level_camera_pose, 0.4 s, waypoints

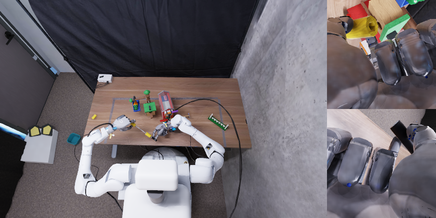R -97 1361 421, -39 40 -83, 27 -81 -52, 14, tips -53 -151 231, -51 -173 231, -28 -145 135, -6 -146 132, 13 -153 122. L -264 1249 507, 26 89 38, 49 -46 74, 20, tips -67 153 215, -69 184 218, -37 152 123, -16 154 122, 3 162 113. Camera 1455, -2 89 46, 100 2 0
R476840355461540417527419448014t500500500i500500500m500500500r500500500l500500500 L434812377526589538549454574020t500500500i500500500m500500500r500500500l500500500

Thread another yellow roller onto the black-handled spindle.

R476840355461540417527419448000 L435813376526589538549454574000
